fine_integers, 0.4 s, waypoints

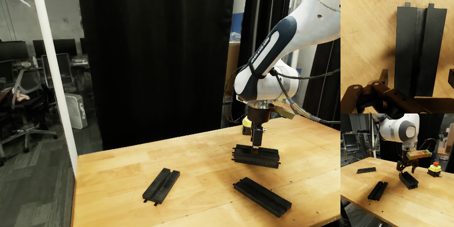R 526 -160 58, 1 1 -100, -64 77 0, 84. Camera 88 495 480, 79 -51 -35, -55 -83 -3
52621,-15977,5803,-10648,29466,44,8356

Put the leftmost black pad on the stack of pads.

54945,-3179,9734,-17744,25938,36,8380
